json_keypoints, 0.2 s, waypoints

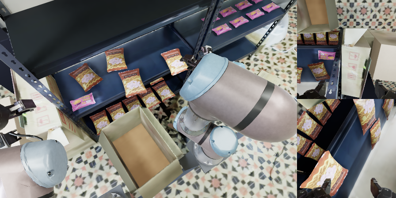R 437 -402 718, 80 18 -58, 44 48 76, 74. L 379 334 989, 47 1 -88, -2 100 1, 87. Camera 9 74 1481, 39 -22 -89, -49 -87 0
{"right": {"points": [341.3, -424.2, 786.9, 416.4, -424.5, 682.3, 457.3, -379.6, 753.4]}, "left": {"points": [323.0, 332.5, 1094.7, 378.3, 387.9, 989.1, 380.4, 280.6, 988.5]}}

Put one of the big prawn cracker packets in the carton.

{"right": {"points": [334.3, -438.7, 688.5, 423.8, -421.3, 600.0, 457.5, -410.0, 675.7]}}
